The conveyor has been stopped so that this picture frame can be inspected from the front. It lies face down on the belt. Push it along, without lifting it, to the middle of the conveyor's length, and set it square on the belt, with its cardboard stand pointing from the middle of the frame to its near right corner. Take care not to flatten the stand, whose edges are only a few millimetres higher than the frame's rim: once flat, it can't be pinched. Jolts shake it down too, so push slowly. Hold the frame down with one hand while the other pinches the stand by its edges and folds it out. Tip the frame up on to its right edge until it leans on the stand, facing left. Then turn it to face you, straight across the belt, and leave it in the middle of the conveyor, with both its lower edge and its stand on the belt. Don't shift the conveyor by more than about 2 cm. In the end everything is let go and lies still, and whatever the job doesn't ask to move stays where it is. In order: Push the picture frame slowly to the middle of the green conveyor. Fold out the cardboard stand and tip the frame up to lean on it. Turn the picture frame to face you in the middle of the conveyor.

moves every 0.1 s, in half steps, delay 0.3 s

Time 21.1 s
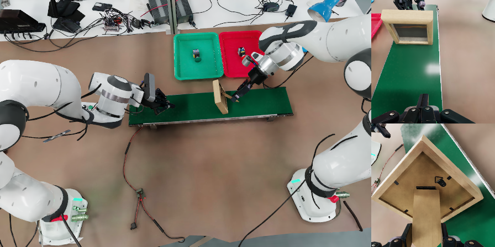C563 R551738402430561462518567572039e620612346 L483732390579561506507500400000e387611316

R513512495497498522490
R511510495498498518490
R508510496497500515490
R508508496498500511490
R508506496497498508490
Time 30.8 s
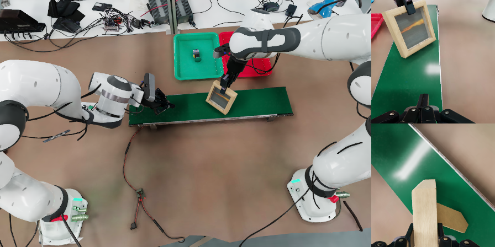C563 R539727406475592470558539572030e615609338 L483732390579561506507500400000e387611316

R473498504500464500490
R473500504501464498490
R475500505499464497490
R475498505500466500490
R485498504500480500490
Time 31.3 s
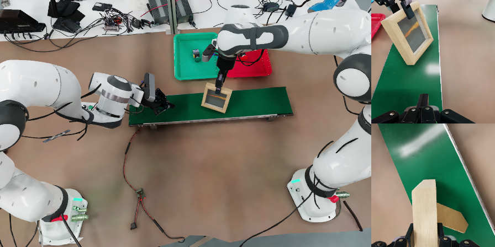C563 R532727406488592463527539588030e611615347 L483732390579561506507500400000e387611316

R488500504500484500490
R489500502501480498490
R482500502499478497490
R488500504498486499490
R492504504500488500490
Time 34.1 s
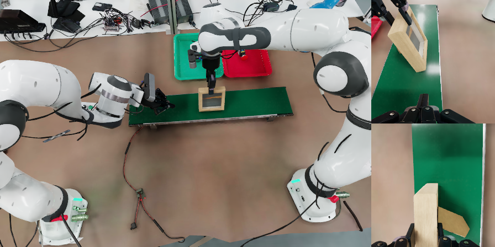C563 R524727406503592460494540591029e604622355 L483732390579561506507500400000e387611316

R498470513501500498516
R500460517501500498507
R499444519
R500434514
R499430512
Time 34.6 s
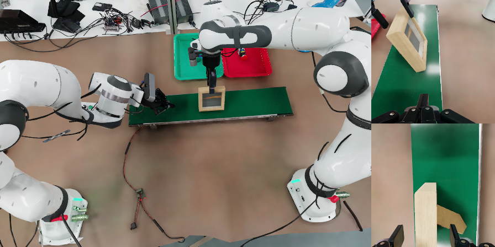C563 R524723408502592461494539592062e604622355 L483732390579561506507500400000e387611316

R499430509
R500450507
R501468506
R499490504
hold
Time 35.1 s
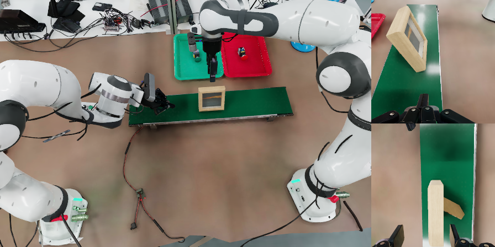C563 R524706411503592461494539592062e604621354 L483732390579561506507500400000e387611316

hold
hold
hold
hold
hold
hold
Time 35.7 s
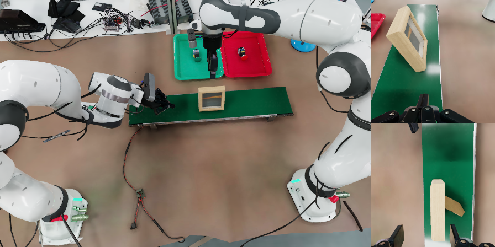C563 R524705411503592461494539592062e604621354 L483732390579561506507500400000e387611316

hold
hold
hold
hold
hold
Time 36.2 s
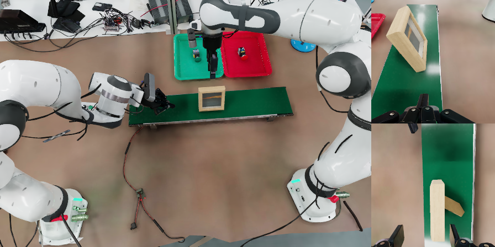C563 R524705411503592461494539592062e604621354 L483732390579561506507500400000e387611316

hold
hold
hold
hold
hold
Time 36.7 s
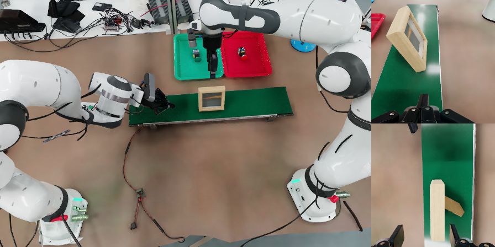C563 R524705411503592461494539592062e604621354 L483732390579561506507500400000e387611316

hold
hold
hold
hold
hold
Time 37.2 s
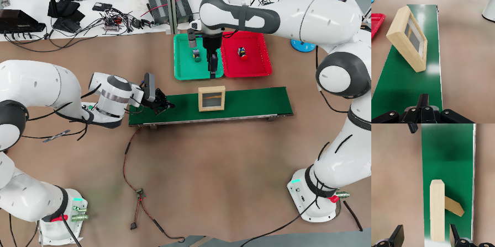C563 R524705411503592461494539592062e604621354 L483732390579561506507500400000e387611316

done
